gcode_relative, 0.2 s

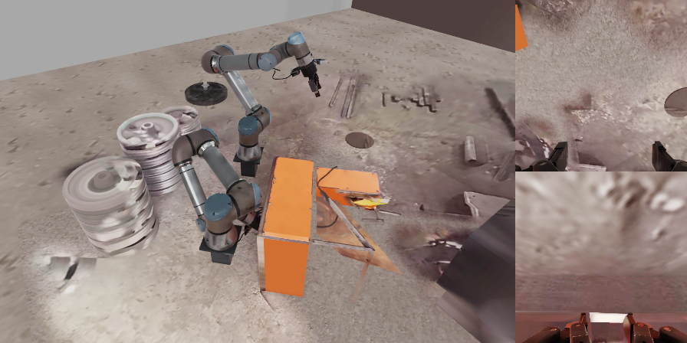R 257 -167 29, 84 -1 -55, 0 100 -1, 38. L 372 375 565, 48 -1 -88, 2 100 0, 87. Camera 323 -1161 1316, -14 74 -65, 98 18 0

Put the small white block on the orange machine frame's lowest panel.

T1 G91 G1 X0.7 Y-0.4 Z-0.9 A0.0 B0.0 C0.0 S0.2
